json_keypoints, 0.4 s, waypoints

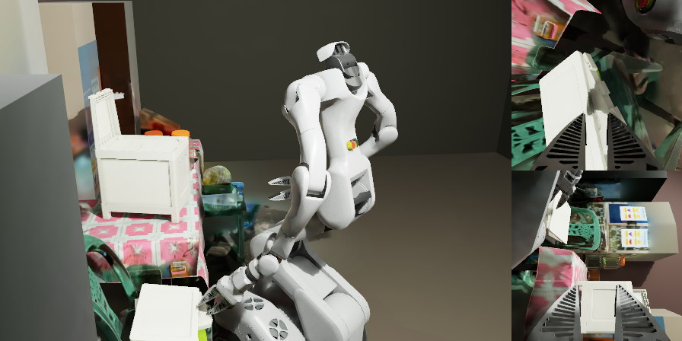R 148 -45 129, 44 90 0, 0 1 100, 61. L 45 492 -130, 66 28 -69, -64 -28 -72, 37. Base. Camera -1025 1551 945, 58 -74 -34, -78 -62 0
{"right": {"points": [95.5, -153.2, 129.1, 147.9, -45.5, 87.9, 147.8, -45.0, 169.1]}, "left": {"points": [-34.5, 458.5, -46.9, 27.0, 484.2, -150.7, 63.2, 500.0, -109.8]}, "base": [0.0, 0.0, 0.000]}

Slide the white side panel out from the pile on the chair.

{"right": {"points": [95.5, -153.2, 129.1, 147.9, -45.5, 87.3, 148.0, -45.1, 169.8]}, "left": {"points": [-73.2, 428.5, -47.3, -7.7, 452.9, -153.5, 39.8, 470.9, -87.0]}, "base": [-0.2, -0.2, 0.001]}
